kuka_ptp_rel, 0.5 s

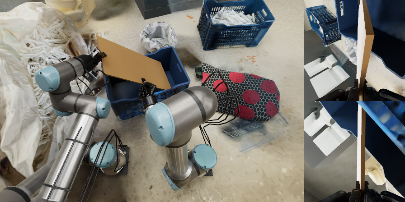R joints 121 -73 150 -258 -104 -48, 369 64 301, 95 30 1, -19 64 -74, 7. L joints 79 -130 132 -153 -100 -55, 406 246 451, 81 -34 -47, -19 61 -77, 8. Camera -159 -7 1038, 48 2 -88, 2 -100 -2

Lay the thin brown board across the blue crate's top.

R: GRIP(0.2)
L: PTP_REL {A1 -0.31, A2 -0.13, A3 -0.10, A4 0.42, A5 0.47, A6 0.21}
L: GRIP(37.9)
